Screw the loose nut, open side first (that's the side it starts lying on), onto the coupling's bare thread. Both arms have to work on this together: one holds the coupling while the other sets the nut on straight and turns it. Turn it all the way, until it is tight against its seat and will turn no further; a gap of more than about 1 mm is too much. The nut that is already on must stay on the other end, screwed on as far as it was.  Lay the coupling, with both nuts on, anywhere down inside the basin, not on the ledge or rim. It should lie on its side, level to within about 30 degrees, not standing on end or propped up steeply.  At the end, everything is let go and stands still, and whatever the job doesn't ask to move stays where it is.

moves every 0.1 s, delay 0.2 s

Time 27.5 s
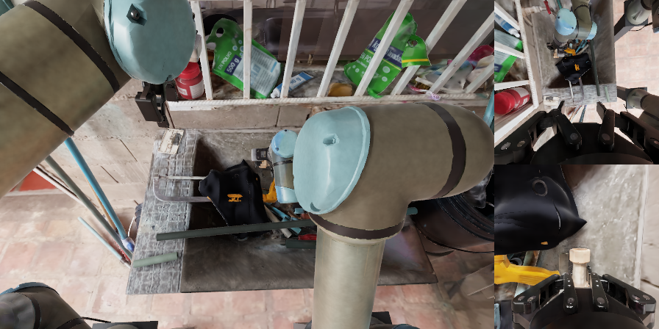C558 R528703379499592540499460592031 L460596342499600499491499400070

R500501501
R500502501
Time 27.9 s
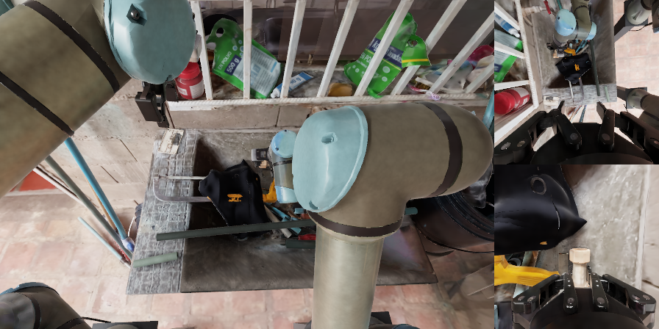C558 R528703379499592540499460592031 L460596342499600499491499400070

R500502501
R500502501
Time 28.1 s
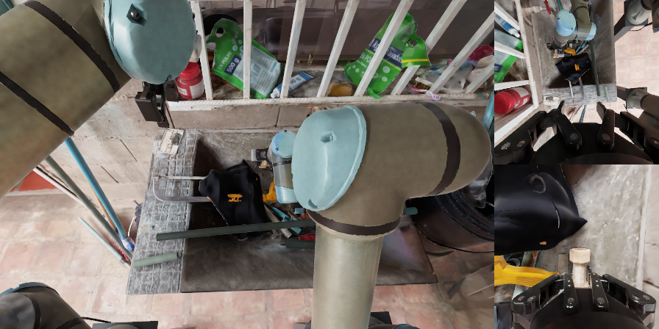C558 R528704380499592540499460592031 L460596342499600499491499400070

R500502501
R500502502
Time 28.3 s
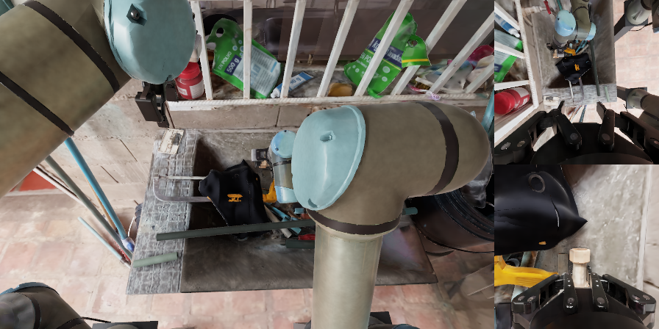C558 R528704380499592540499460592031 L460596342499600499491499400070

R500500500
R500500500
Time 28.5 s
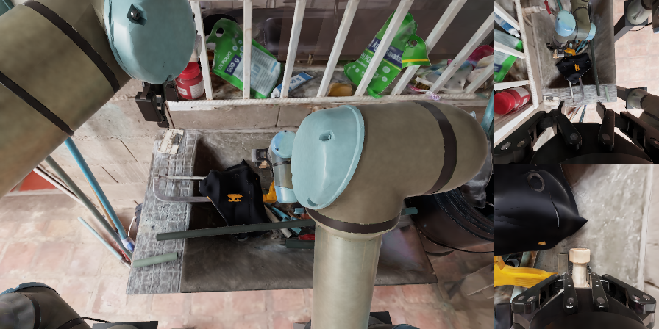C558 R528705380499592540499460592031 L460596342499600499491499400070

R500499499
hold
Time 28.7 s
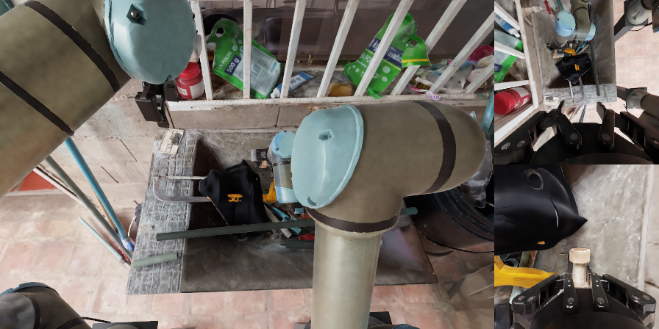C558 R528705380499592540499460592031 L460596342499600499491499400070

R500499499500500500514
R500498500500500500512
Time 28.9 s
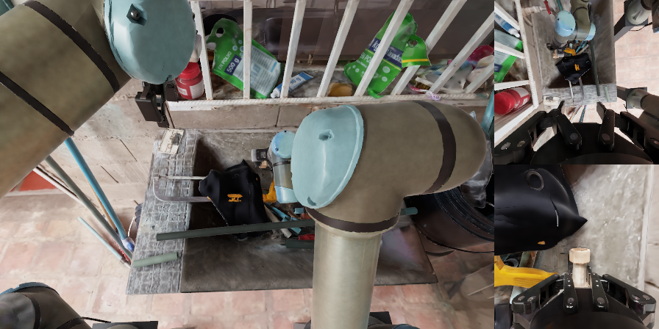C558 R528705380499592540499460592031 L460596342499600499491499400070

R500498500500500500512
R500498500500500500506
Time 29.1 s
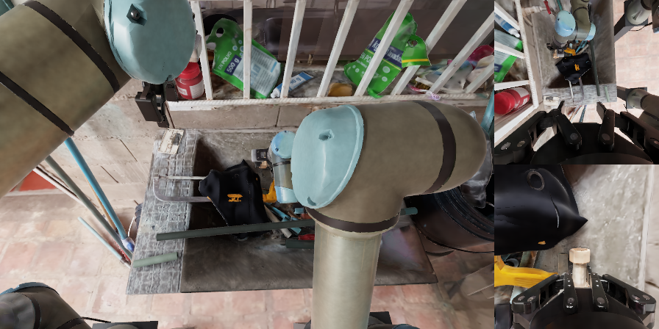C558 R528705380499592540499460592034 L460596342499600499491499400070

R500496499
R500494497
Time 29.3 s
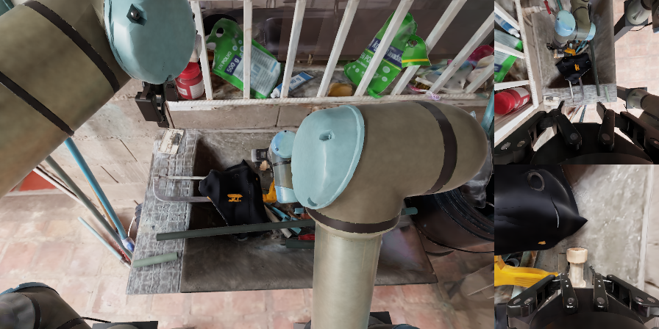C558 R528704380499592540499460592044 L460596342499600499491499400070

R500484492
R500476489
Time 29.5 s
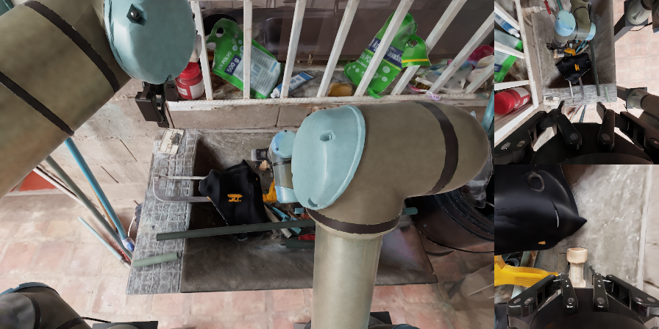C558 R528703379499592540499460592043 L460596342499600499491499400070

R500461483
R500453480
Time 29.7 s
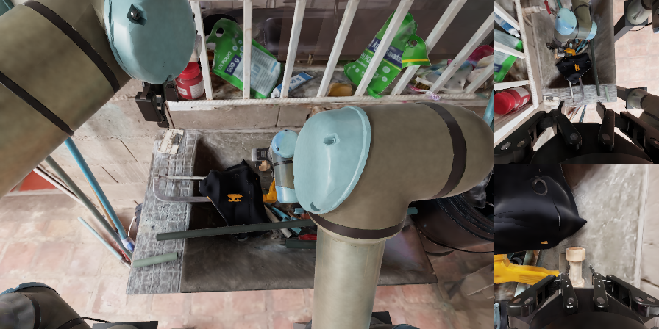C558 R528701378499592540499460592043 L460596342499600499491499400070

R500449478
R500452479
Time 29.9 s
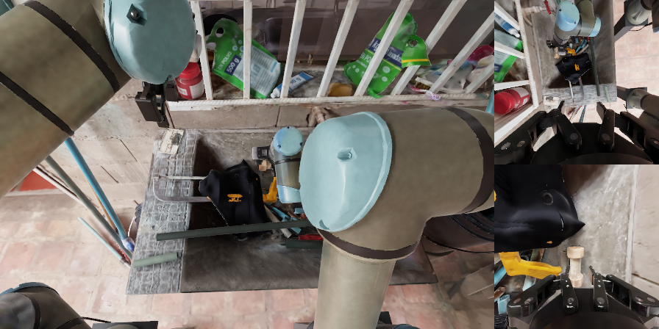C558 R528694375499592540499460592043 L460596342499600499491499400070

R500465484
R500476489
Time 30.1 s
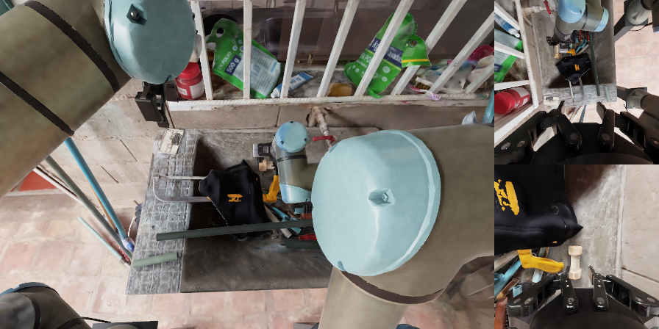C558 R528683370499592540499460592043 L460596342499600499491499400070

R500490495
R500496497
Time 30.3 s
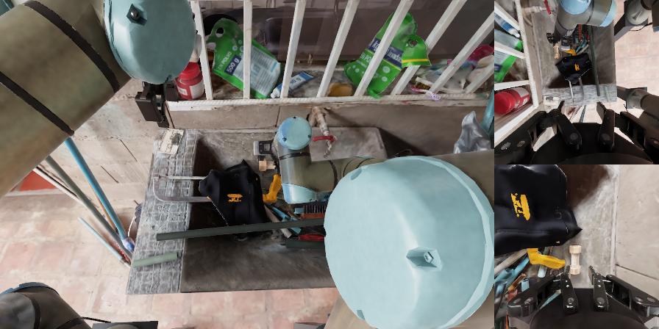C558 R528678368499592540499460592043 L460596342499600499491499400070

hold
hold
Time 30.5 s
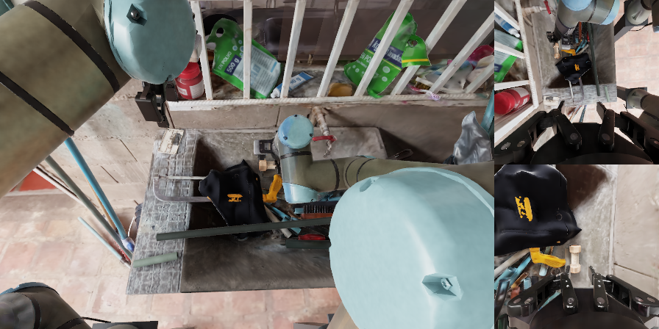C558 R528677368499592540499460592043 L460596342499600499491499400070

hold
hold
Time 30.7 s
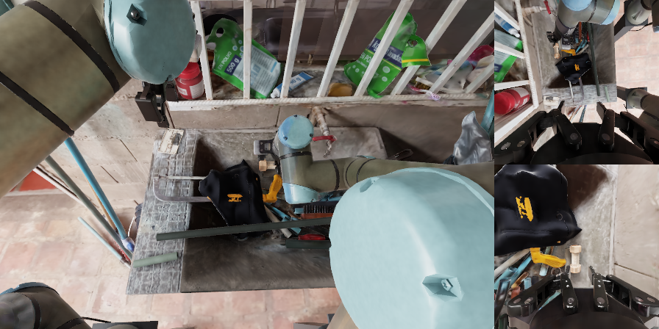C558 R528677368499592540499460592043 L460596342499600499491499400070

hold
hold
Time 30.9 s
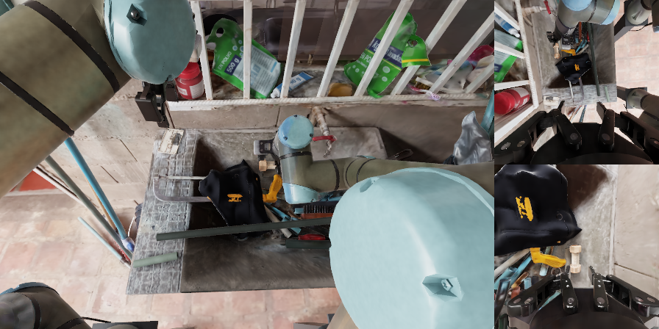C558 R528677368499592540499460592043 L460596342499600499491499400070

hold
hold
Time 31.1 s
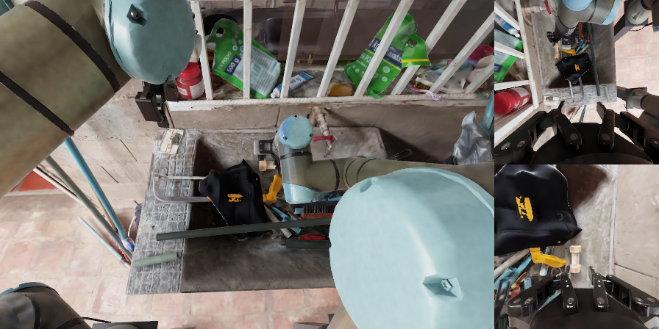C558 R528677368499592540499460592043 L460596342499600499491499400070

hold
hold
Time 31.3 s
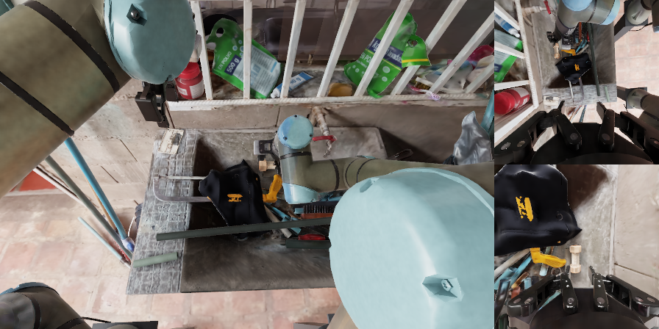C558 R528677368499592540499460592043 L460596342499600499491499400070

hold
hold
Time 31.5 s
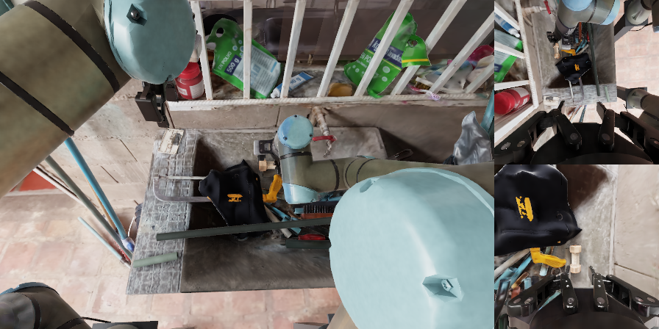C558 R528677368499592540499460592043 L460596342499600499491499400070

hold
hold
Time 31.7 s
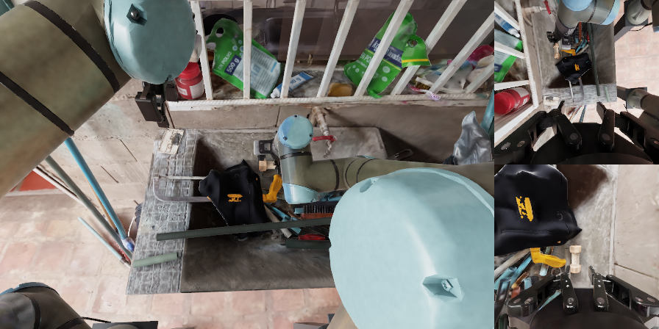C558 R528677368499592540499460592043 L460596342499600499491499400070

done
